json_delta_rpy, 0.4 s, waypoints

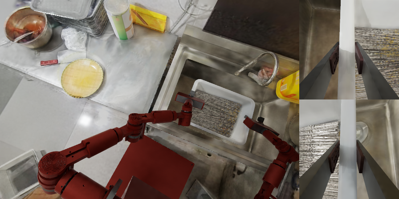R 713 -342 -127, 50 19 -84, 11 -98 -15, 24. L 666 49 -125, 53 -7 -85, 11 -98 16, 24. Base. Head 0 40. Camera 307 171 871, 20 11 -97, 49 -87 0

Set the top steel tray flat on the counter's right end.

{"right": {"position": {"x": 5.5, "y": -0.7, "z": 5.5}, "rotation": {"roll": -0.7, "pitch": -0.9, "yaw": 0.9}, "grip": 0.59}, "left": {"position": {"x": 0.9, "y": 1.0, "z": 0.3}, "rotation": {"roll": 0.1, "pitch": -0.1, "yaw": 0.1}, "grip": 0.60}, "base": {"forward": 0.1, "left": 0.0, "turn_left": 0.0}, "head": {"pan": 0.0, "tilt": -0.1}}
